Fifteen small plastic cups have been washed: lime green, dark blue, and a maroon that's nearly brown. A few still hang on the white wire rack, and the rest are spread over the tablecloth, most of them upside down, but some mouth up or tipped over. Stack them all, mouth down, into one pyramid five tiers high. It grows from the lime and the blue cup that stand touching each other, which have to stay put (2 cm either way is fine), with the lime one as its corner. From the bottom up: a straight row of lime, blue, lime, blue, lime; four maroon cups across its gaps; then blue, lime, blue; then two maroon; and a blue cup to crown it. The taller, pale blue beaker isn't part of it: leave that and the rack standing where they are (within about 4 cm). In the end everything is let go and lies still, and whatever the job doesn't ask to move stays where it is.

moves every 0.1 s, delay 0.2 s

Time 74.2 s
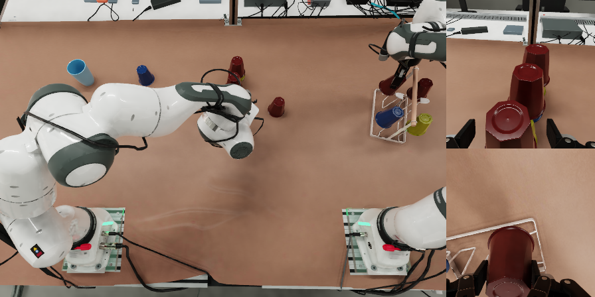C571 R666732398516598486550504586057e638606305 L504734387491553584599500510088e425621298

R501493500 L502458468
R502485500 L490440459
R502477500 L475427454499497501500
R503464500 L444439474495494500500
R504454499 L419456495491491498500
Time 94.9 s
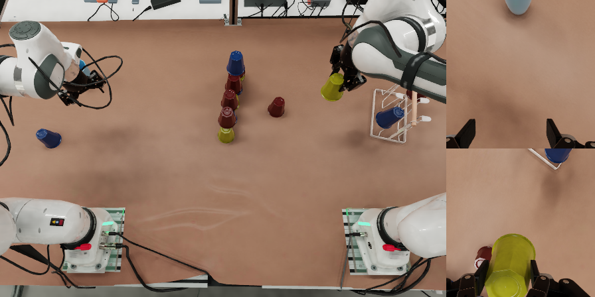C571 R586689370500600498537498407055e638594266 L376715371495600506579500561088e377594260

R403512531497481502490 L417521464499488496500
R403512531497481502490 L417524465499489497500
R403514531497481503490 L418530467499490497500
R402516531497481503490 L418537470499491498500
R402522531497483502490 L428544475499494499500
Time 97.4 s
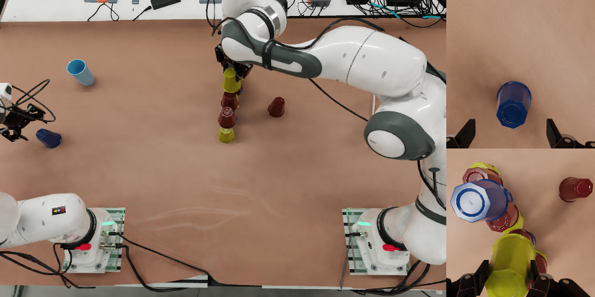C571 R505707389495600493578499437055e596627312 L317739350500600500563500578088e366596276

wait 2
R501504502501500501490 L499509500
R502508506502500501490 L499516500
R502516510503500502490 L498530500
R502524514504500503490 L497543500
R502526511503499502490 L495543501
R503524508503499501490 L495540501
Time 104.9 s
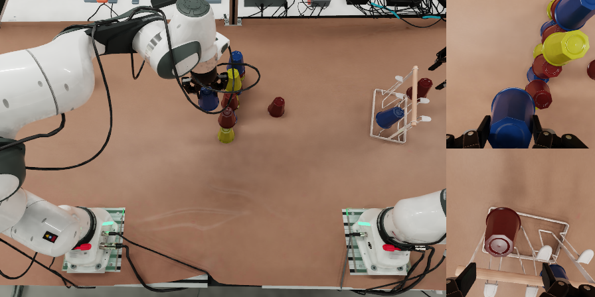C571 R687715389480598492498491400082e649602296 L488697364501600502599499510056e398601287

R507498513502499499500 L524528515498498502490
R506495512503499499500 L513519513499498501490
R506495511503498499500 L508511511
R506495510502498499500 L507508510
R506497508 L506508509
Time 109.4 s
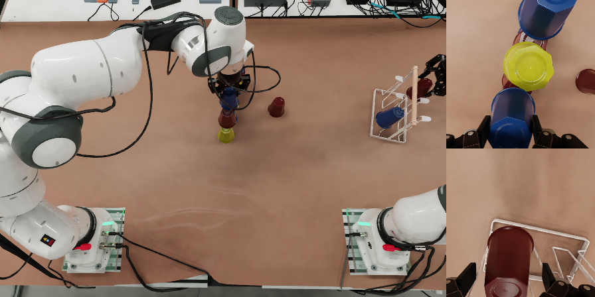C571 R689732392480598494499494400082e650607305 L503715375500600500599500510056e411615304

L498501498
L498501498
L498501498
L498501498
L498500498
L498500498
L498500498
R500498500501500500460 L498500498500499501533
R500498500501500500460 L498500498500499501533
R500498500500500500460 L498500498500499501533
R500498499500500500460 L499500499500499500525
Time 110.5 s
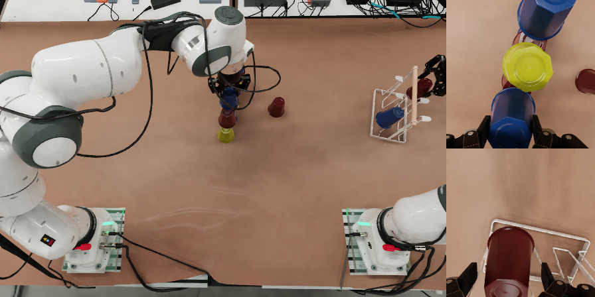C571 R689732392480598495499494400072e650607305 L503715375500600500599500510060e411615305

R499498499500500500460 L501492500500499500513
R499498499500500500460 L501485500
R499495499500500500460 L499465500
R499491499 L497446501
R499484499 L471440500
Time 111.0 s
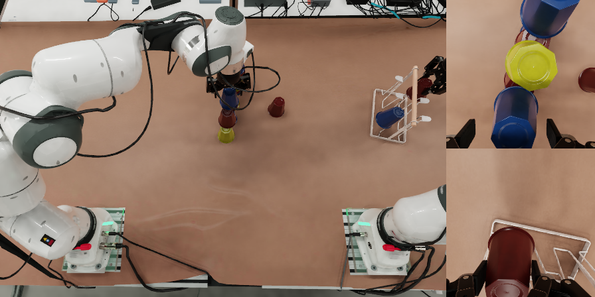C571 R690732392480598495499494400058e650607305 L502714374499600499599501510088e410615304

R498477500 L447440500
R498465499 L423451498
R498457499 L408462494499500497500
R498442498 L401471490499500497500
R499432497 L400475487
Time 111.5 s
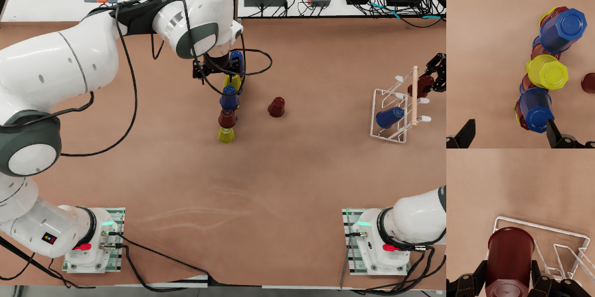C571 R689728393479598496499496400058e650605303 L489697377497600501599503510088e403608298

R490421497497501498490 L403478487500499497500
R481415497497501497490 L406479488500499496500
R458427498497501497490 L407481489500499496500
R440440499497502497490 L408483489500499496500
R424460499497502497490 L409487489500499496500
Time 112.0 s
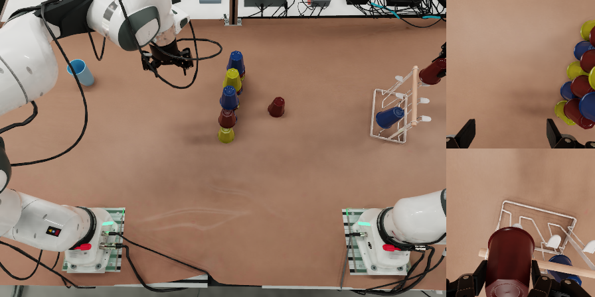C571 R684703394476597498499497400058e649601293 L452688378496600500599504510088e390598281

R417473498497502497490 L410491488500499495500
R415483496498503497490 L422502488500500495500
R415489493498503498490 L432511488500500494500
R416492494499504498490 L459517490501500494500
R416493495500504498490 L480520494502500494500
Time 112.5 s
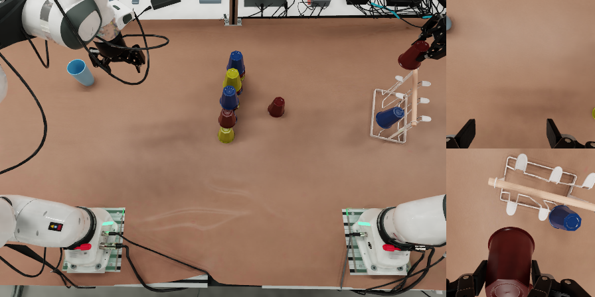C571 R657688397474597498498497400058e645597285 L419685378495600499599505510088e382595268

R415493497501505499490 L498514496503500495500
R413493498501505500490 L505506497503500495500
R412493499501505501490 L507499499503500495500
R412493499501505502490 L507496500503500495500
R412493500501505502490 L507495500503500495500
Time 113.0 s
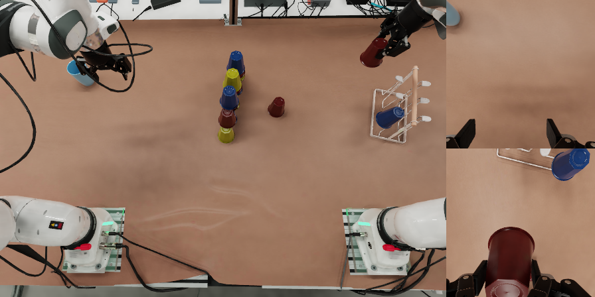C571 R619684398474597498496497400058e640596280 L407692376495600497599505510088e381595265

R411493502501506502490 L507495500503500495500
R411493505501506502490 L505496499503500496500
R409493508500505502490 L502497498502500497500
R408494512500505502490 L500499497
R407496515500505502490 L499500498
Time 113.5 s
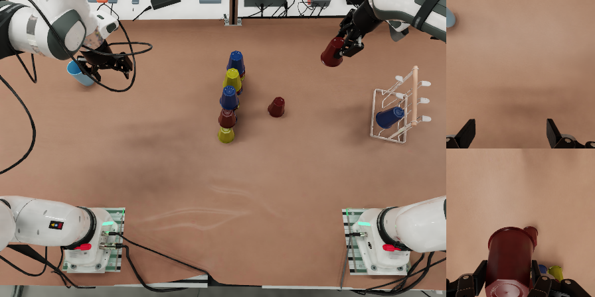C571 R585681396471596501492499400058e635596281 L409691376498600499599502510088e380595264

R405497517500505502490
R404498518499505502490 L498501501
R404500518499505502490 L499501502
R404502519500504502490 L500500502
R405507520500504501490 L501500502
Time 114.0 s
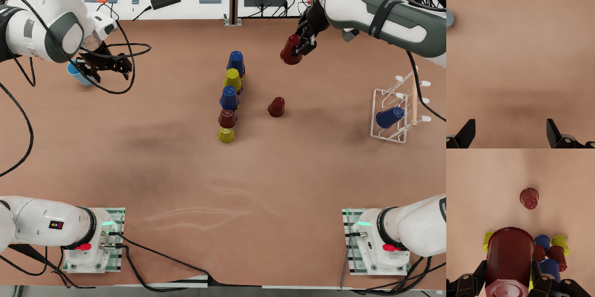C571 R550678397468595504489500401058e627599288 L409691375499600500599501510088e380594262

R406511520501504499490 L501500502
R417520520501503498490 L501500502
R426528520501503498490 L501500502
R450531519501503498490 L501500502
R469530518501503497490 L501500502
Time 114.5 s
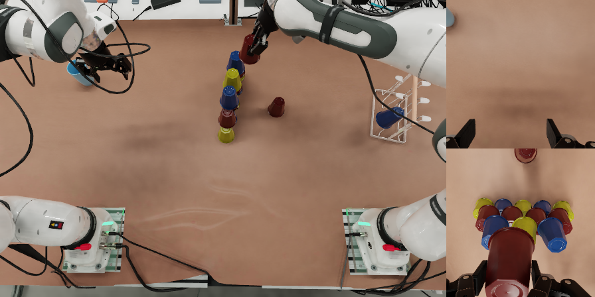C571 R517680398464593504487499401058e615607299 L408691375500600500599500510088e380594262

R486520516501502497490 L501500502
R494509513502502497490 L501500502
R497502510502502497490 L501500502
R498500508502502497490 L501500502
R499502507502502497490 L501501502
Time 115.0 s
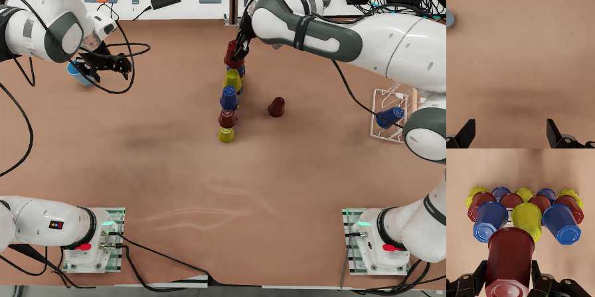C571 R507688400464593503486498401058e608614306 L408691375500600500599500510088e380594262

R499503507502502497490
R498504505501502497490
R497503504
R497503502
R498502501
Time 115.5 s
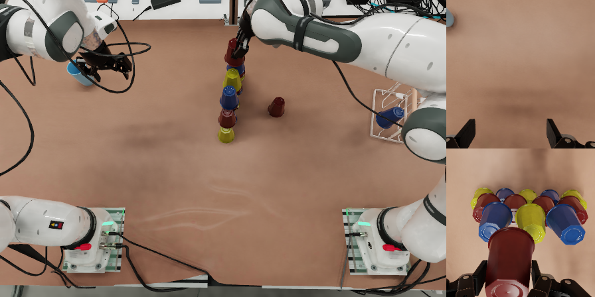C571 R507688402466594505484500401058e608614306 L409691376500600500599500510088e380594263

hold
R502499500
R502498499
R502499499
R502500499
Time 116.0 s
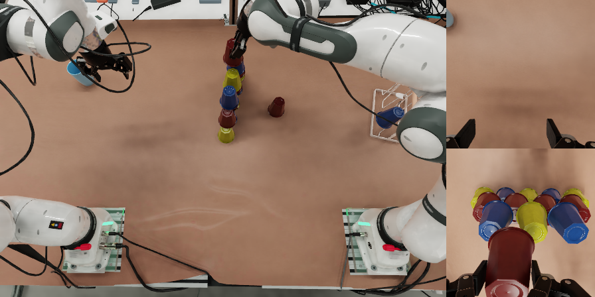C571 R506689403466594505484500401058e606615307 L409691376500600500599500510088e380594263

R502500499
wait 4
R501505498
R501509498
R502517498
R502524498
R501525500
R499522501
R499515501
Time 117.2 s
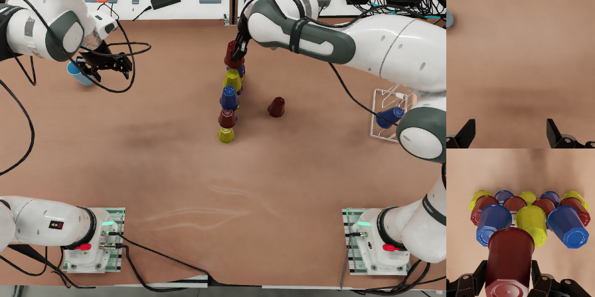C571 R507691402467594505484499401058e606615307 L409691376500600500599500510088e380594263

R499508501
R499504501
R499502501
R499502500
R499502500
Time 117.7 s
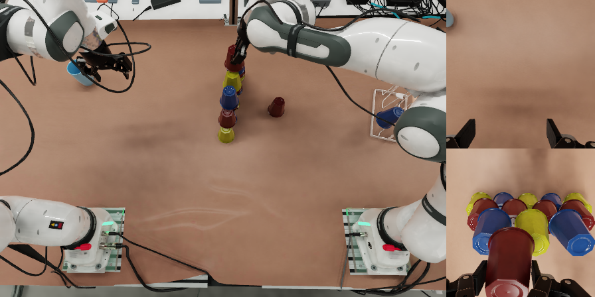C571 R507696402468595505483499401058e606616308 L409691376500600500599500510088e380594263

R500502499
R500501498
R501500498
R501500497
R501500497
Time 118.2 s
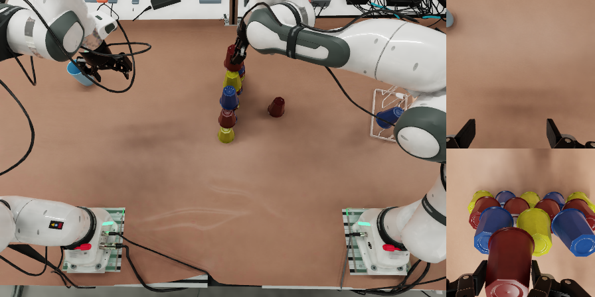C571 R507696403467594506484501401058e606616307 L409691376500600500599500510088e380594263

R501500497
R501500497
R501500497499500501530
R501500497499500500530
R501500498499500500530
R500498499500500500521
R500489500500500500509
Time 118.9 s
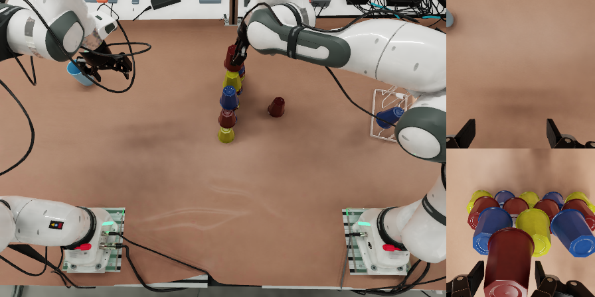C571 R507697402466594505484500401072e606616307 L409691376500600500599500510088e380594263

R501482501
R505464500
R508448499
R531460490501497495500
R552478481502494491500
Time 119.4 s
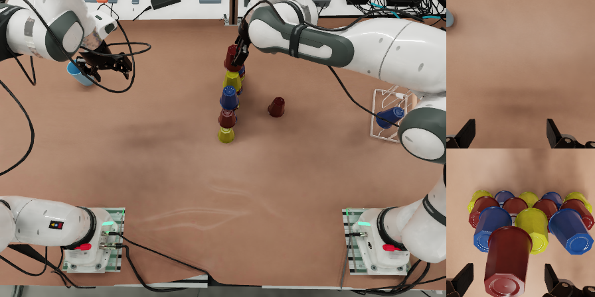C571 R508693402466594506484500401087e607614306 L409691376500600500599500510088e380594263

R568508475504489483500
R578531470506486477500
R577548469507483473500
R572556469507482471500
R561563474506481471500
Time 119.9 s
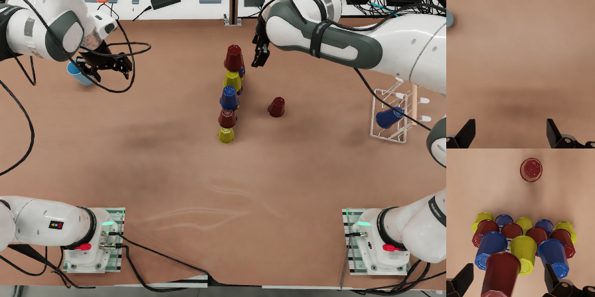C571 R526689395479598505496504400087e614607298 L409691376500600500599500510088e380594263

R551568480505481472500
R538573488504480472500
R529577495504480472500
R515576504503483477500
R505574510502486481500
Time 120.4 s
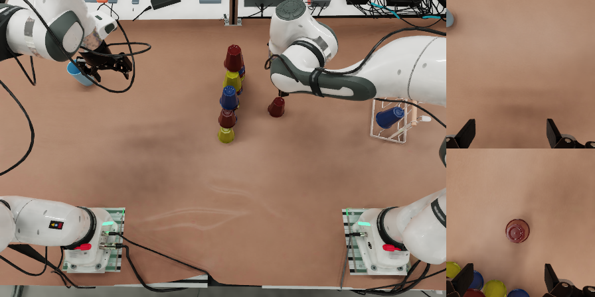C571 R549714382513599506521503402087e614605294 L409691376500600500599500510088e380594263

R499558515503491488500
R496542519504495492500
R493520521505497496500
R492505521505499497500
R491498520506499498500
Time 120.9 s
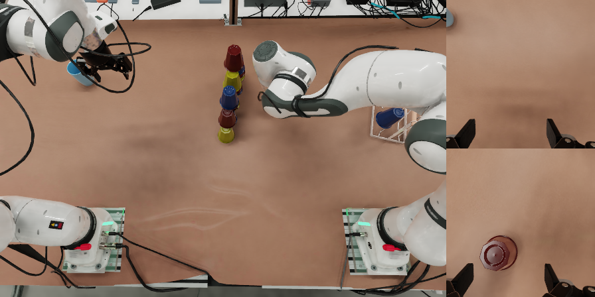C571 R554739378530595507535496406087e606611300 L409691375500600500599500510088e380594263

R491497519505499498500
R492498518505499497500
R492498518505499497500
R492499515504500498500
R493501511503501498500
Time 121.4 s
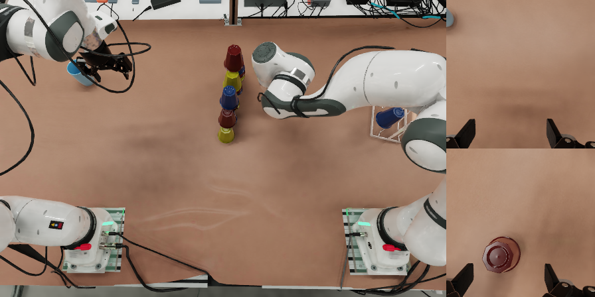C571 R553739380530595509536497407087e605612301 L409691375500600500599500510088e380594263

R496502507
R499502504
hold
R502499499
R502497498
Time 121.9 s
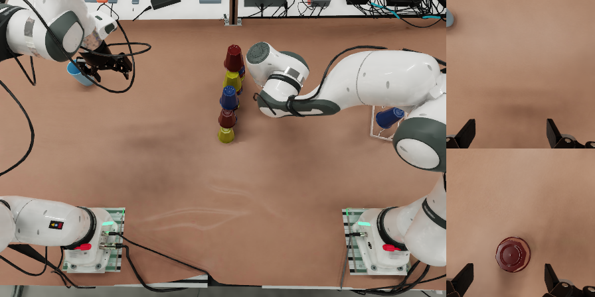C571 R551740384532594512536500407087e603614303 L409691375500600500599500510088e380594263

R501497498
R501497498
R501497498
R501497498
R501497498
R501498498
R502503498
R504508498
R506521499
R509535501
R509542502
R508546504
R505539503
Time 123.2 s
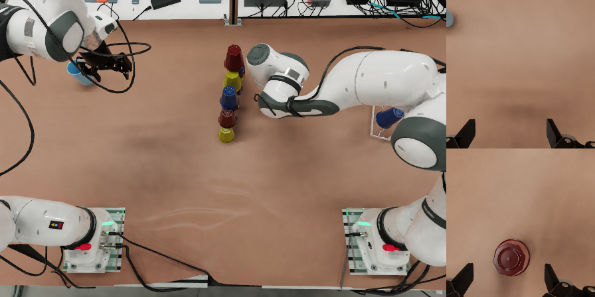C571 R553742384533594512535499406087e603615304 L409691375500600500599500510088e380594263

R503531503
R501520503
R500513503
R500509502500499502460
R499508502500499502460
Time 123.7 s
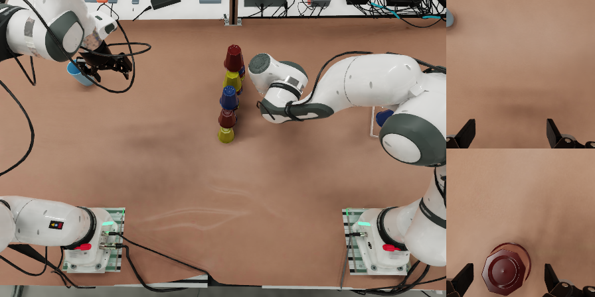C571 R555752384534593511535499406087e600619307 L409691375500600500599500510088e380594263

R499508502500499502460
R500508502500499502460
R502507501500500501460
R502507500500499501460
R501500500500499501460
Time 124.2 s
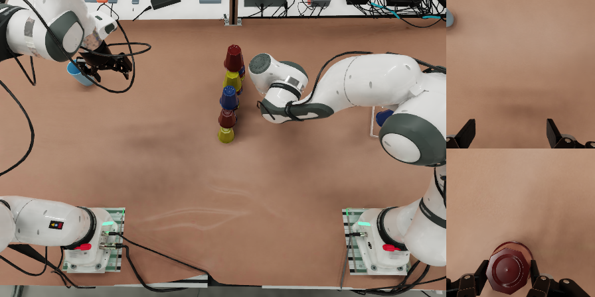C571 R554752385533594512535500406055e600619307 L409691375500600500599500510088e380594263

R501493499
R501471499
R501449499499498501490
R497421498499492501490
R494400495498485501490
R484391490497479502490
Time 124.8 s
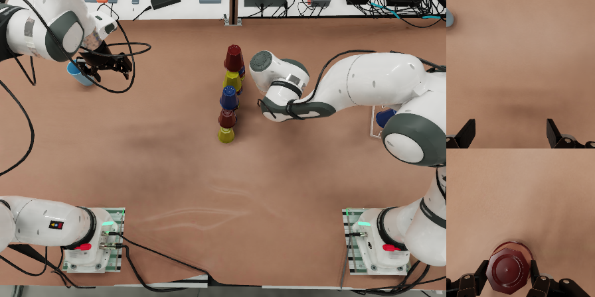C571 R554748387532594514537501407055e602617305 L409691375500600500599500510088e380594263

R476391486496475502490
R465400483496474501490
R455409482495473501490
R441422482495473501490
R431431483495472500490
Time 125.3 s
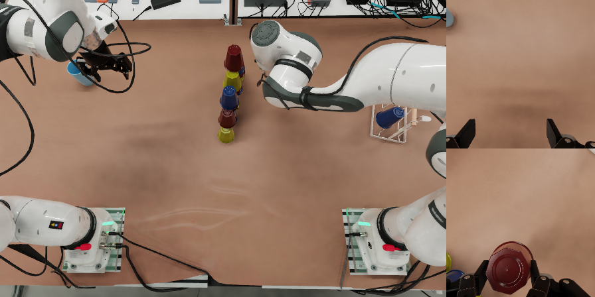C571 R547711387526594523561502421055e611606294 L409691375500600500599500510088e380594263

R421441483496472499490
R414447483496472499490
R415467486497477498490
R418485489497481498490
R441505495497488498490
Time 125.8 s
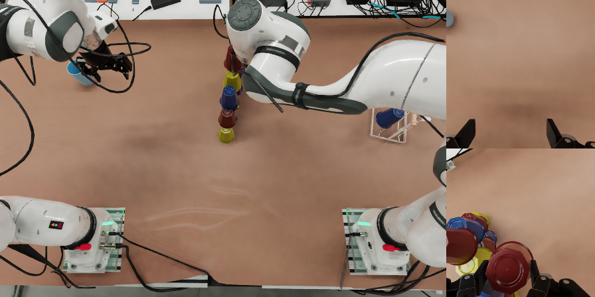C571 R525688382517594531583503445055e609605290 L409691375500600500599500510088e380594263

R462517500497493497490
R481514503498496497490
R491504503498498498490
R494495501
R495490499
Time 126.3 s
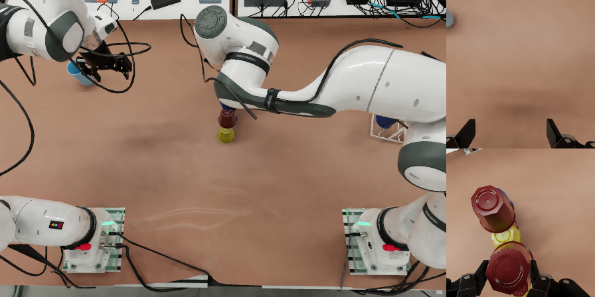C571 R505690379514594531591501458055e598613295 L409691376500600500599500510088e380594263

R496490498
R497491498
R498493497
R497497496
R497500497
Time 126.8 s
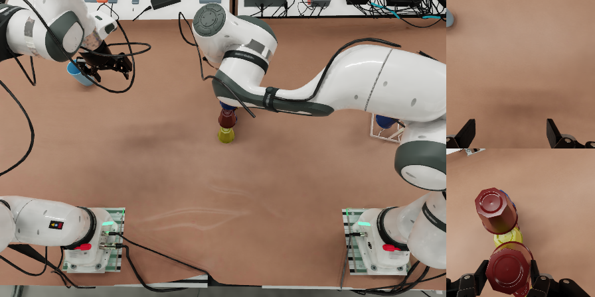C571 R505688380514594532591500459055e598614296 L409691376500600500599500510088e380594263

R497503497
R498503498
R499502499
hold
hold
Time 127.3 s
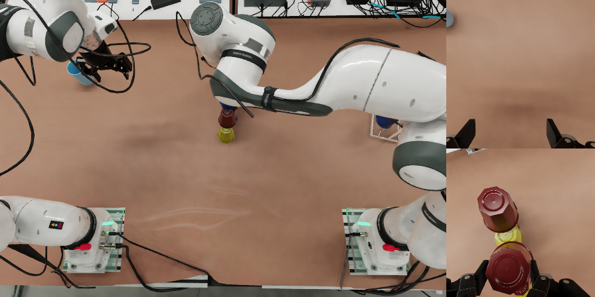C571 R504688380514594531591499459055e597614296 L409691376500600500599500510088e380594263

hold
hold
hold
hold
hold
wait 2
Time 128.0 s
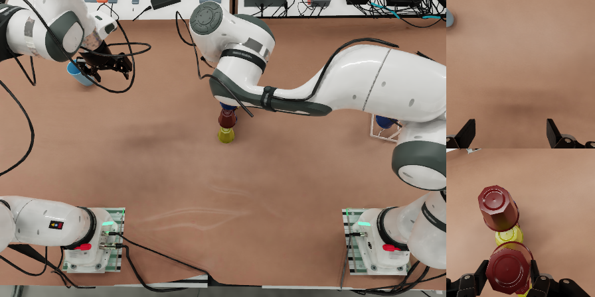C571 R504688379514594530591500459055e597614296 L409691376500600500599500510088e380594263

R502502504
R503505507
R503511511
R502518514
R500520512
R498520510
R497514507
R497508505
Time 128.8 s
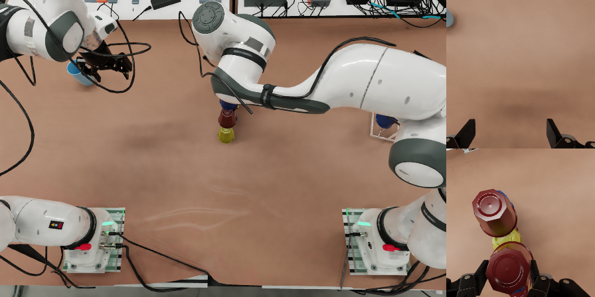C571 R506691382515594530591498459055e596615297 L409691376500600500599500510088e380594263

R497504504
R497503503
R497503503
R497503503
R499503503
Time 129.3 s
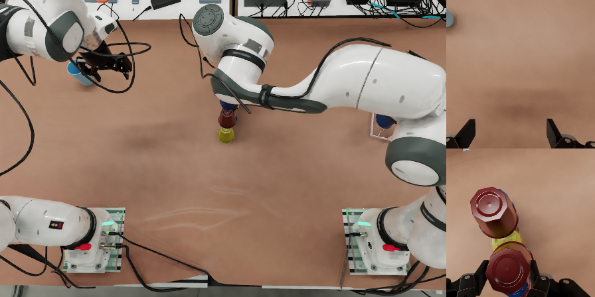C571 R505694383515594530591498459055e596616298 L409691376500600500599500510088e380594263

R500503502
R501503501
R501502500
hold
hold
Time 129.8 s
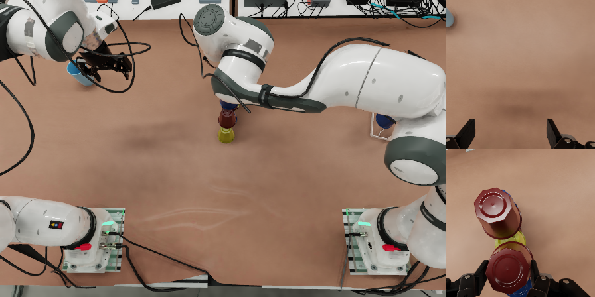C571 R504694384514594530591500459055e596616298 L409691376500600500599500510088e380594263

hold
R502499500
R502498500
R501498500
R501498500
R501498500
R501498500501500499532
R501498500501500499532
R501498500501500499532
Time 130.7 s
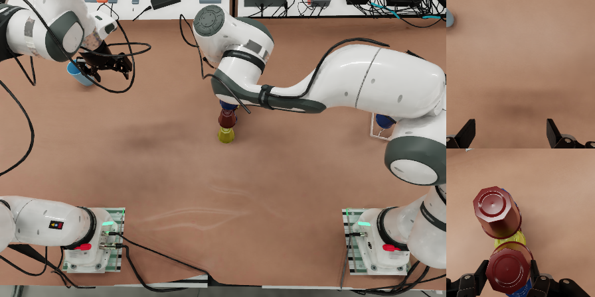C571 R504695384514594530591500459055e596616298 L409691376499600500599501510088e380594263

R501498500501500499524
R501492499501500499511
R500485497
R499467493
R497450489
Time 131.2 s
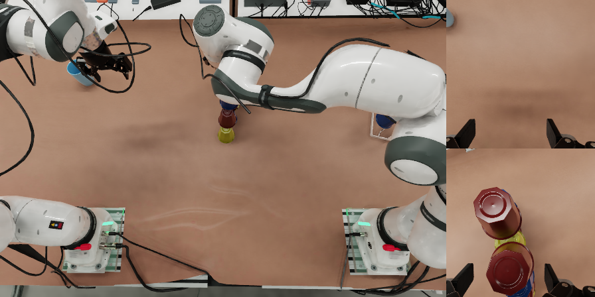C571 R504694384514594530591500459087e596616298 L409691376499600500599501510088e380594263

R516442485500502500500
R534441481499503501500
R561461480498507502500
R581482478497511503500
R595504477495516504500
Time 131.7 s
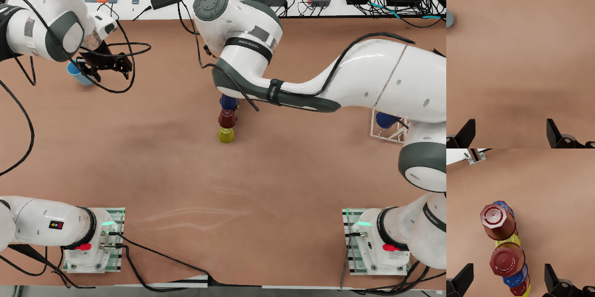C571 R507679382514593533591501458087e599612295 L409691376499600500599501510088e380594263

R599516476495520506500
R597524476496523507500
R594526475496524508500
R591527475497524508500
R588526475497524508500
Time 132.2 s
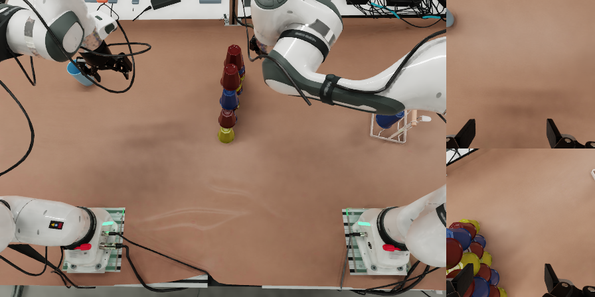C571 R542676378519594527580501441087e620599282 L409691376499600500599501510088e380594263

R586524476498524508500
R585523477498524508500
R584522478498524508495
R583522479499524508495
R582521480499524508495
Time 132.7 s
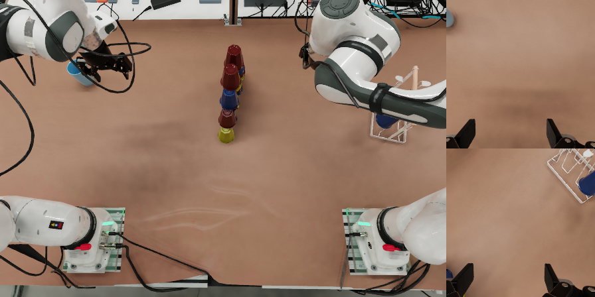C571 R577686373521596519560502420087e636594268 L409691376499600500599501510088e380594263

R580520481500525508500
R580520482500525507500
R579520483501525506500
R579521485501524505500
R580523487502524504500
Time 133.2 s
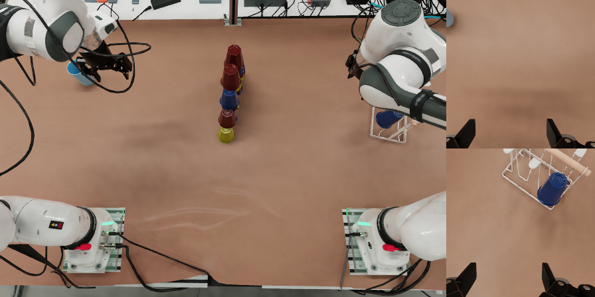C571 R610695368521597511535503406082e646594257 L409691376499600500599501510088e380594263

R580526489502522502500
R580530490502520501500
R568534492502515500500
R556537494503511500500
R535531498503507500500
